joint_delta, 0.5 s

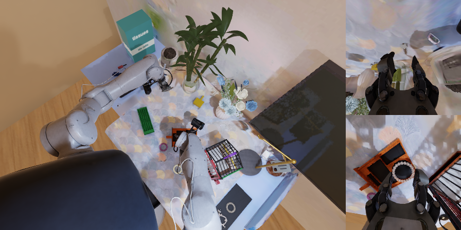R joints 0 -107 -41 -57 39 31 28, 425 147 36, 28 19 -94, 57 -82 0, 55. L joints 70 -47 -92 -73 -133 19 74, 424 530 66, 26 -2 -97, 9 100 1, 43. Camera 230 -11 1020, 15 33 -93, 91 -41 0

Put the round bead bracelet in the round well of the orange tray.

R463503524526447501517486 L500500500500500500500499
